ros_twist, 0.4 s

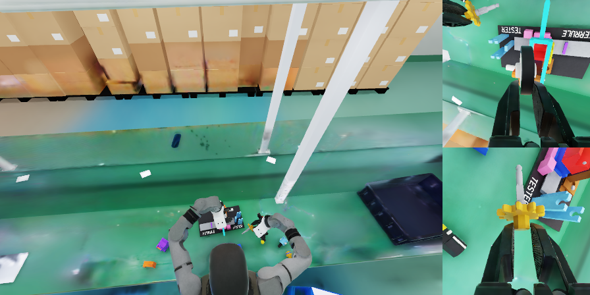R 278 -167 88, 16 57 -81, 74 47 48, 15. L 310 3 218, 11 -26 -96, -11 96 -27, 12. Camera -47 25 1129, 66 -4 -75, -7 -100 -1

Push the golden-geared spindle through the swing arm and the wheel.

right_twist: {linear: {x: 0.031, y: 0.014, z: 0.090}, angular: {x: 0.40, y: -0.50, z: -0.08}}
right_gripper: {position: 0.000}
left_twist: {linear: {x: 0.034, y: 0.004, z: -0.044}, angular: {x: 0.54, y: -0.09, z: 0.03}}
left_gripper: {position: 0.000}
